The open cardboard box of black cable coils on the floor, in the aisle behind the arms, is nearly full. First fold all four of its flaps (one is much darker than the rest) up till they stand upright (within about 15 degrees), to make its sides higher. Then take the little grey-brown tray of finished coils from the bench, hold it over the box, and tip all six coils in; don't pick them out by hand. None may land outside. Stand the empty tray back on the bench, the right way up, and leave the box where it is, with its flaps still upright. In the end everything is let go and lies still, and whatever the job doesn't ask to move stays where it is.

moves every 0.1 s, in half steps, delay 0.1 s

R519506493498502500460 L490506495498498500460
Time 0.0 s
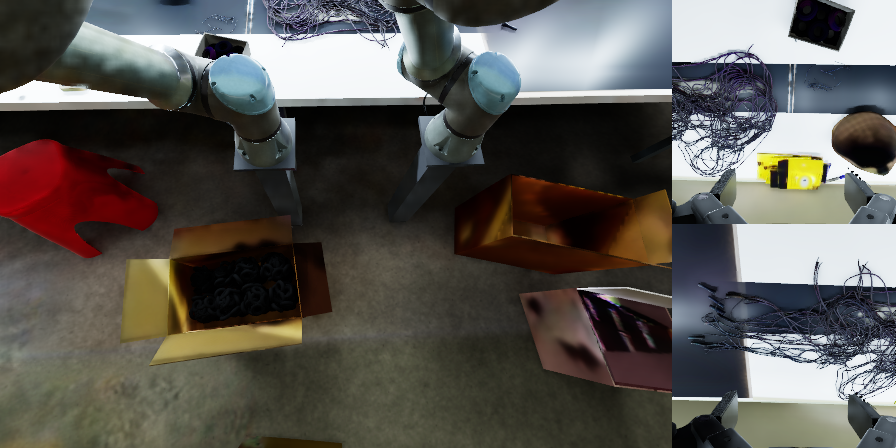C572 R594564461497587550400501493087 L436564453499587549400502496088

R539512487494504500460 L481510490496496500460
R583526470488510499460 L459522481492492499460
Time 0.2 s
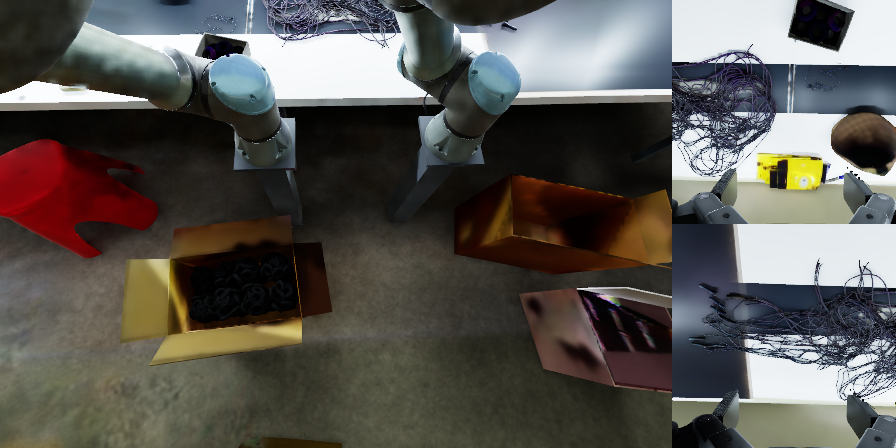C572 R596564461498587549400501494077 L435565453499588548400502495078

R612536458484514501460 L446530474490488499460
R635544440482516501460 L425542462488484499470
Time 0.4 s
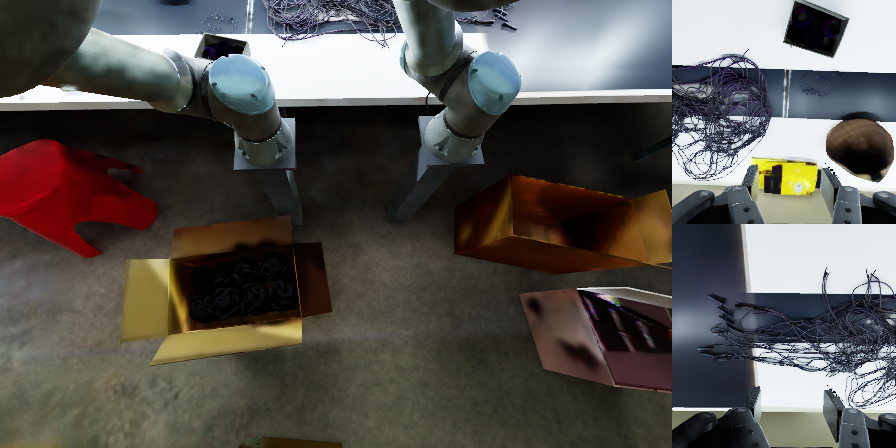C572 R603567458499589545400501497049 L431566451498589546400502492050

R636546432480516500460 L415548455486482499479
R635548418480516500471 L408554449484480497494
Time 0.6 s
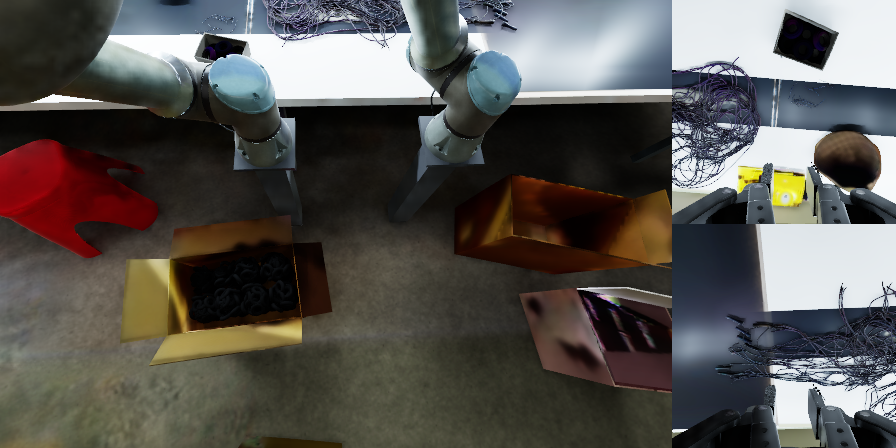C572 R616571452501592540400500502021 L424570448496590543401502487027

R629550412480518500486 L412554445484480497500
R622550401480518502495 L414556441484480497500
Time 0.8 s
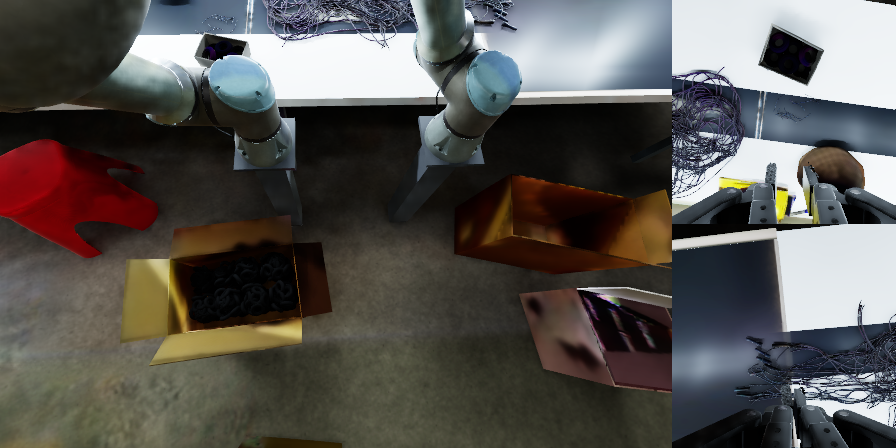C572 R628576445503594534400501507002 L415575443494592538402502481024

R614552397478518502500 L416556439484480497500
R605552386480518504500 L417558437484480495500
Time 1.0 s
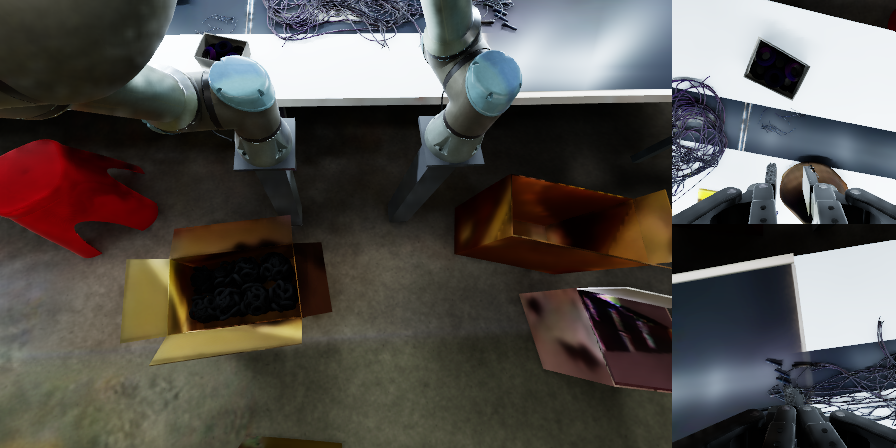C572 R639580436504596527401501513000 L408580437493594533403501474024

R600552379480518504500 L421558436484480495500
R588554370480518504500 L423558432484480495500
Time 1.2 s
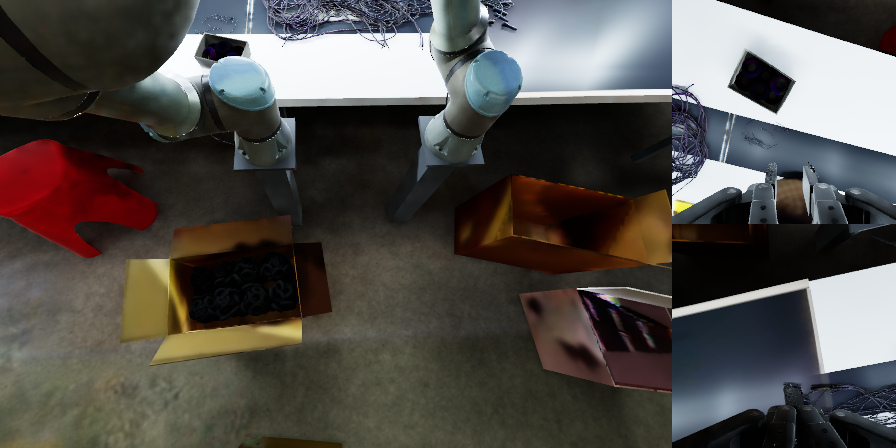C572 R649585425505598520402501519000 L400585432492596528405502468024

R580554368480516504500 L425558430484480495500
R569556361481516507500 L427558426485480493500
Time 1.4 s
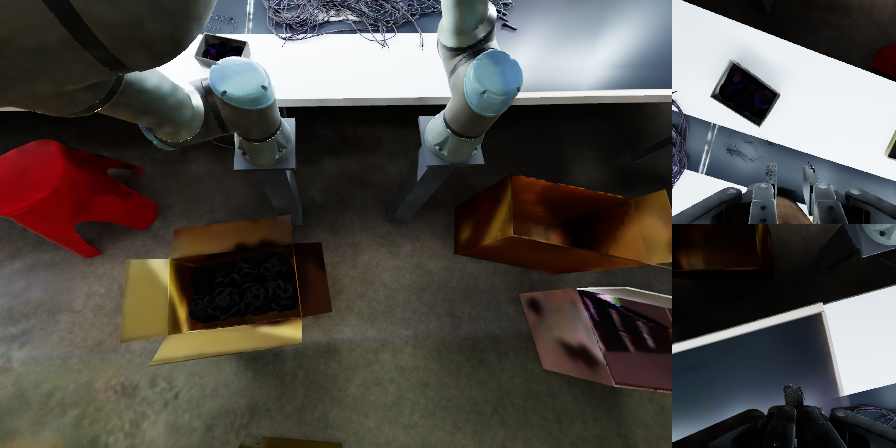C572 R657590413504599514403501524000 L393591425492597522408501462024

R561556358481516507500 L431560426485480493500
R547558353479518506500 L436562425485480491500
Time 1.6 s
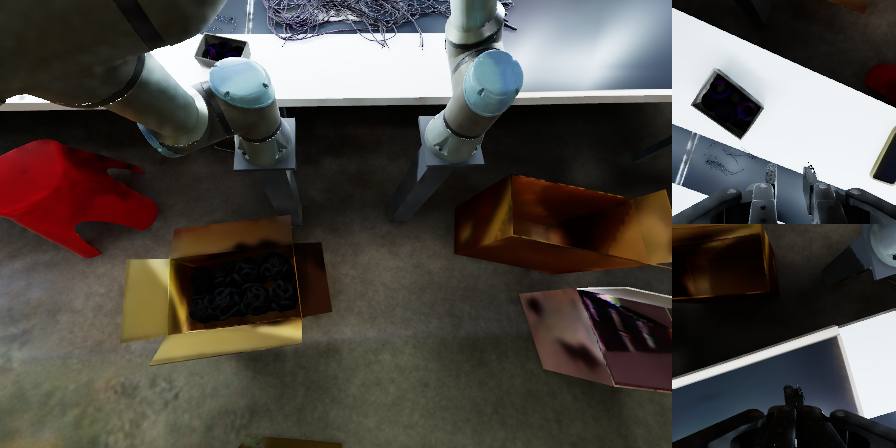C572 R663595401503600508404500529000 L386596419493598517410501456024

R539556353479518506500 L436562423487480491500
R526556350481518509500 L438562421487480491500
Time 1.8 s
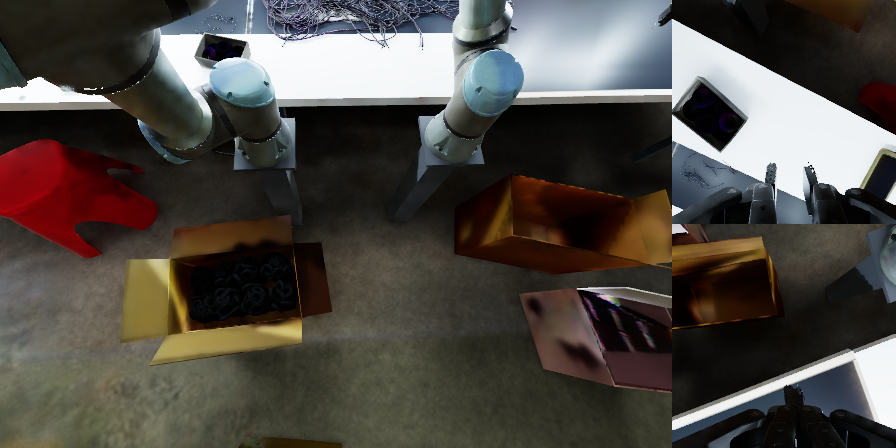C572 R667600387501600501406501535000 L380602412495599512413501450024

R518558347481516509500 L440562419487480491500
R504560346481516509500 L444562419487480491500
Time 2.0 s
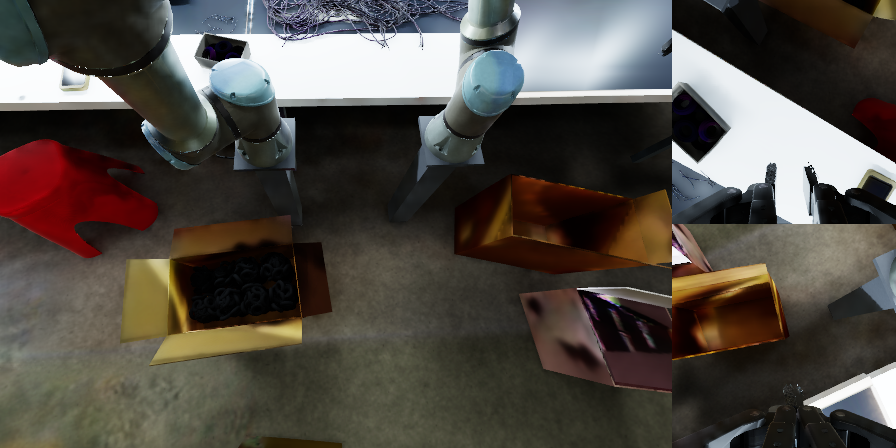C572 R670605373498600495408500540000 L374607404497600507417502445024

R496560347481518509500 L446562418487480491500
R480560350483518511500 L448564416487480491500
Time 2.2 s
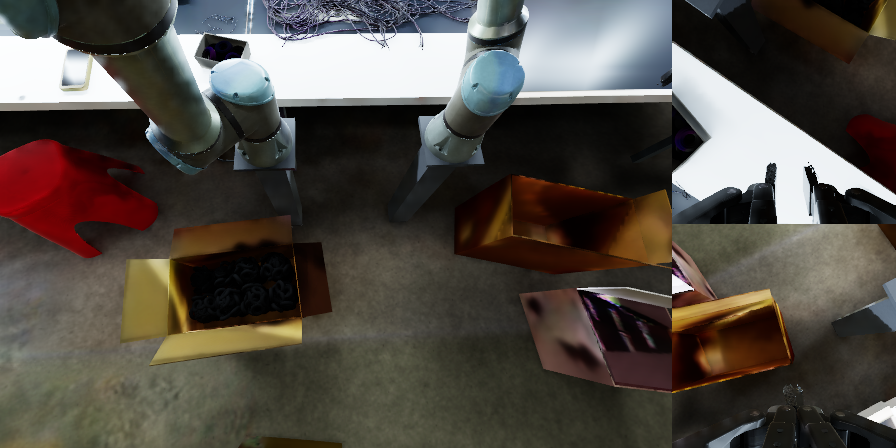C572 R670611359495599489410501545000 L369613397500600503421501439024

R471562351483518511500 L450566416487482489500
R459564354483516511500 L452566414489480489500
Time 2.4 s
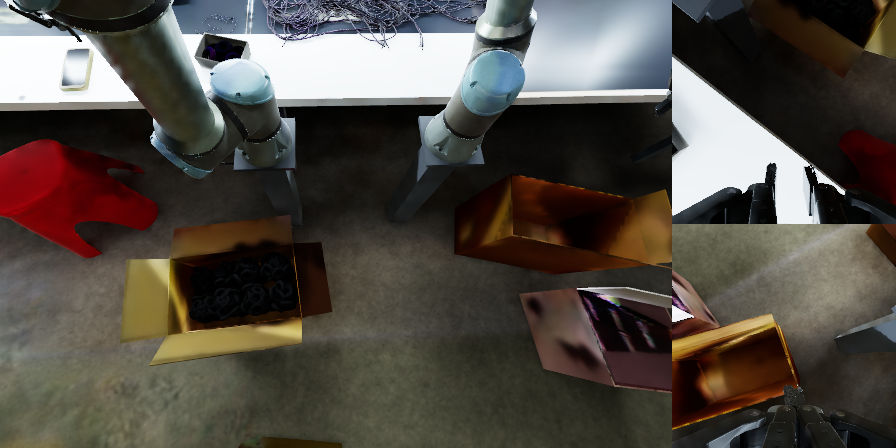C572 R668616345491598484413500550000 L365619389503600499425501434024

R453564356481518511500 L454564414489480489500
R439564361483518513500 L457564412489480489500
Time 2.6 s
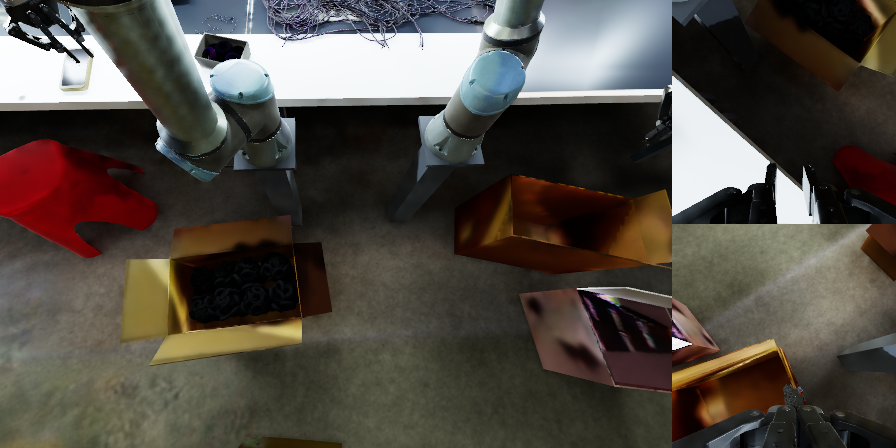C572 R664622332487597479416500554000 L360625381507600495429501430024

R432564366483518513500 L459564413489480489500
R420566373485516513500 L459566413489480489500
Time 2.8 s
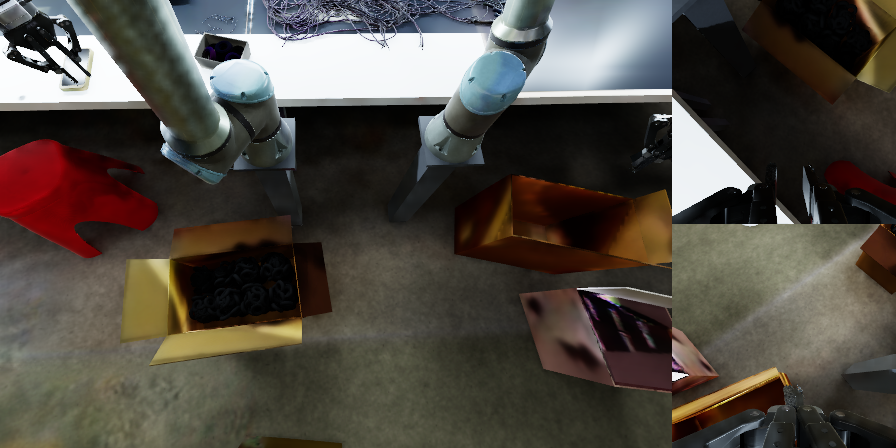C572 R659628319482595474419500559000 L357631373511599492434501425024

R415568379483516513500 L461564413491480489500
R402568386485518515500 L463566411491480487500
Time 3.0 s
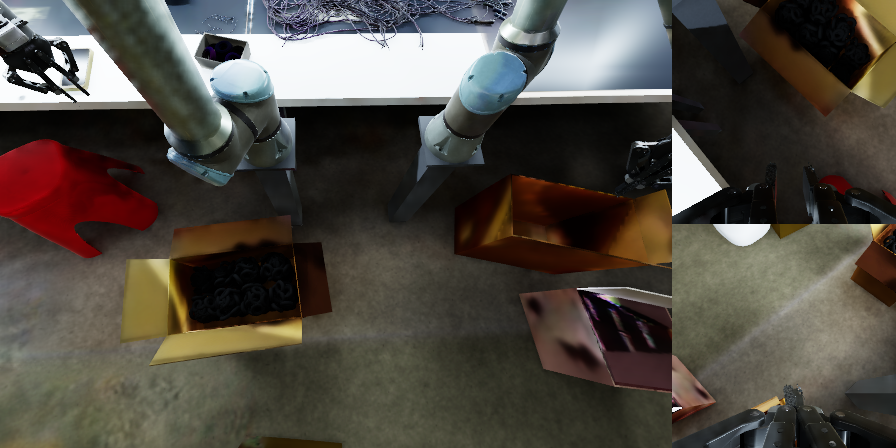C572 R651634307476593471423500563000 L353637365515598489439501421024

R398568392485518515500 L465566411491480487500
R389570401487518515500 L465568411491480485500
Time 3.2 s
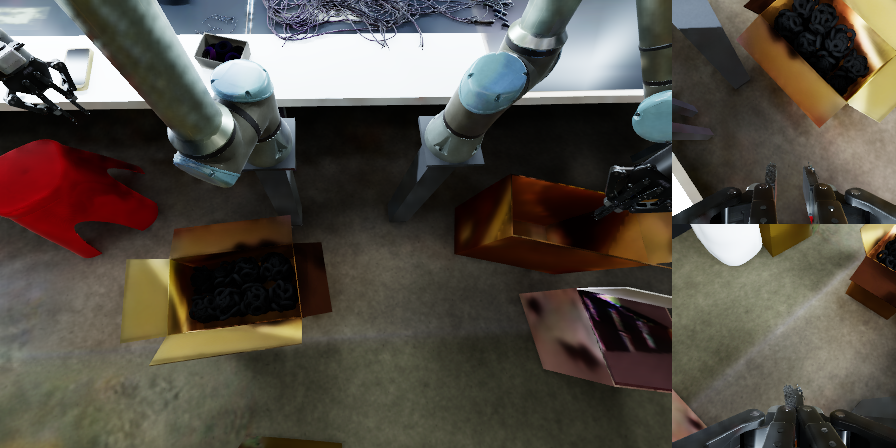C572 R643641297470590467426500568000 L350643357519597488444501417024

R385572407485516515500 L467566411491480485500
R378574418487518515500 L469566409493480485500
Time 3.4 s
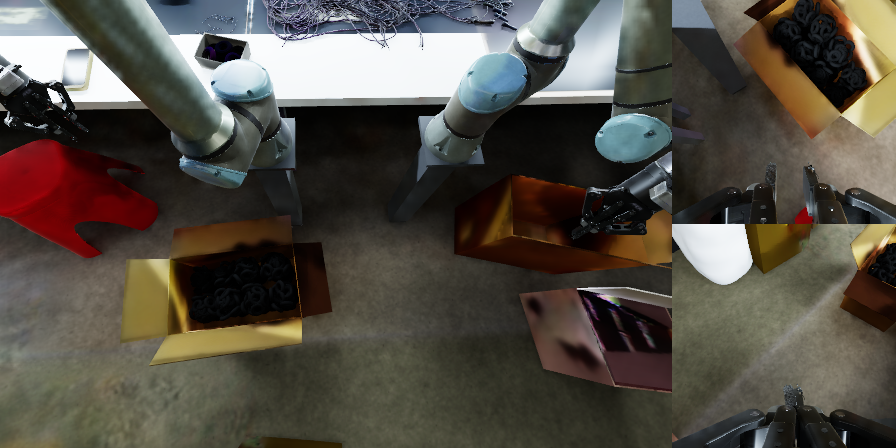C572 R632647288464587465430500572000 L347649349525596486449501414024

R373574426487518515500 L473568410491480487500
R371576436489518517500 L473570410493480485500
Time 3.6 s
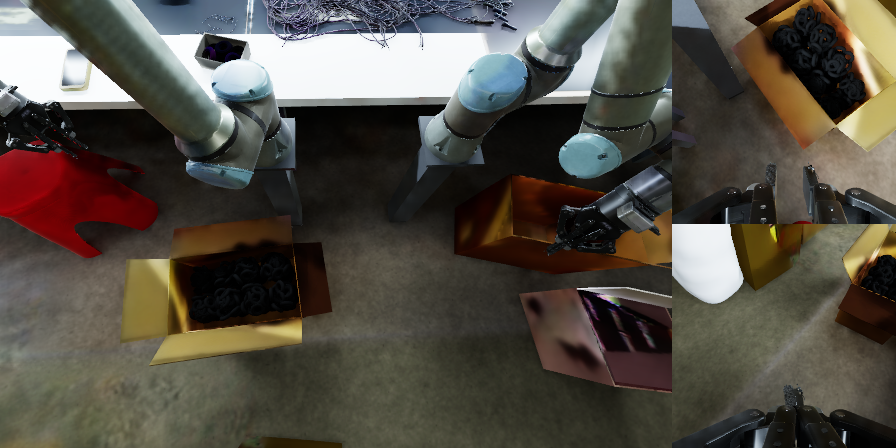C572 R621654280458583463434500575000 L344655341530594486455501411024

R366576443489516517500 L473568410493480485500
R363578453489516517500 L473568410495480486500
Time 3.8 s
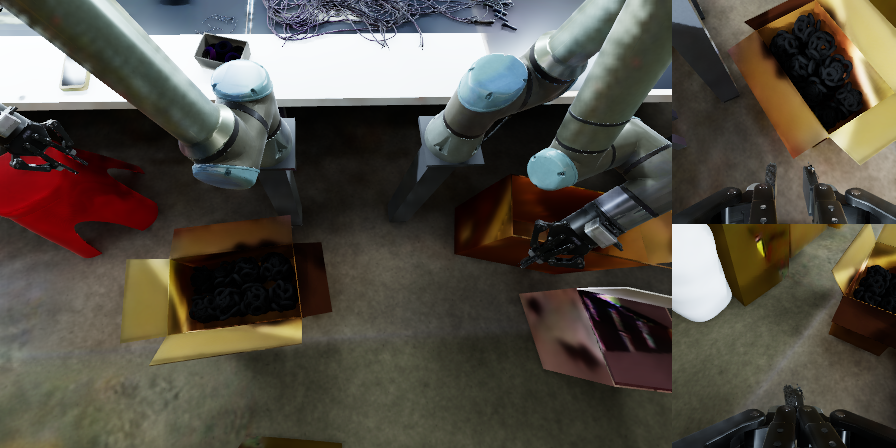C572 R609661274452579463439500579000 L342662332535593486461501408024

R361580461489518517500 L475570410493480485500
R362584473489518517500 L477570410495480486500
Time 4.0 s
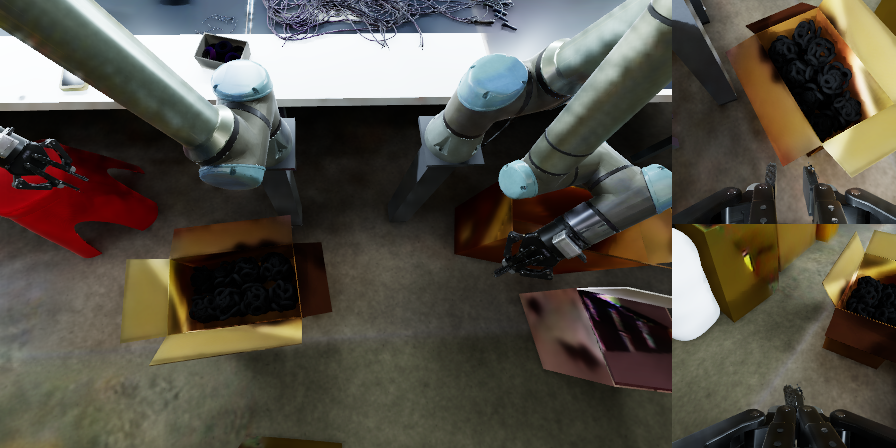C572 R597668270446575462443500582000 L339668324540591486467501406024

R361584479491518517500 L477570410495480484500
R362586489493516517500 L477570410495480484500
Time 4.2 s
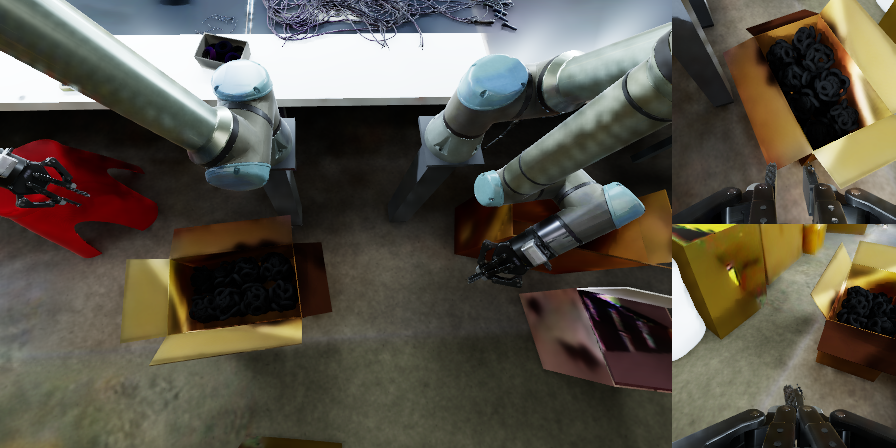C572 R584675267440571463448500585000 L337674316545588488473500404024

R362588495493518515500 L477572410495480484500
R363594505495518510500 L479572410497480486500
